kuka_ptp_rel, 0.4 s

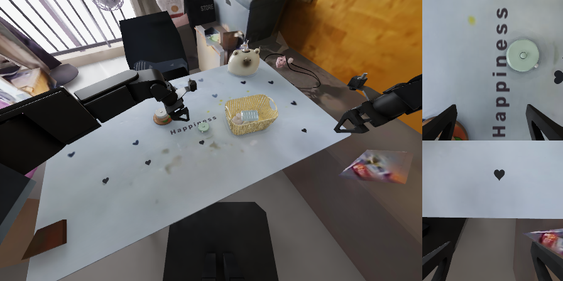R joints -70 80 88 -108 -82 -4 65, 466 -400 154, 15 7 -99, 42 -91 0, 81. L joints 57 -37 -70 82 62 -25 -65, 593 144 81, 13 -31 -94, -92 -39 0, 72. Torso joints 100. Base. Camera 217 24 502, 50 2 -87, -1 -100 -2

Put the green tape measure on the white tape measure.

R: GRIP(82.0)
L: PTP_REL {A1 -1.33, A2 2.23, A3 0.00, A4 3.16, A5 -1.03, A6 5.37, A7 -1.45}
L: GRIP(73.0)
